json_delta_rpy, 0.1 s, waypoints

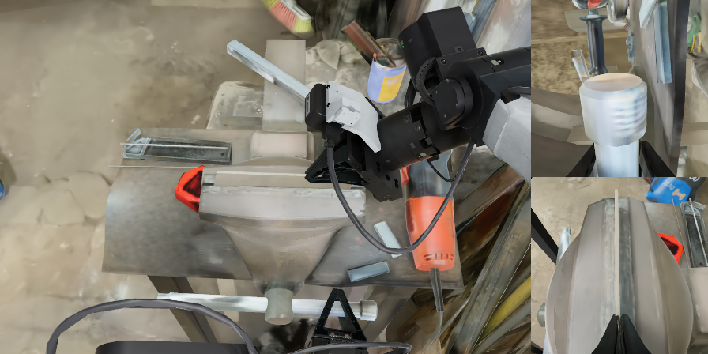R 338 -5 215, -11 76 -64, 99 13 -1, 2. L 248 -57 45, 100 6 -5, -5 5 -100, 25. Camera 3 -2 716, 54 9 -84, 17 -98 0

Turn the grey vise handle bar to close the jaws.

{"right": {"position": {"x": -1.0, "y": 0.2, "z": -0.1}, "rotation": {"roll": -0.2, "pitch": 0.0, "yaw": 0.2}, "grip": 0.00}, "left": {"position": {"x": -1.4, "y": -2.8, "z": -21.4}, "rotation": {"roll": 12.8, "pitch": 3.7, "yaw": -3.1}, "grip": 0.00}}
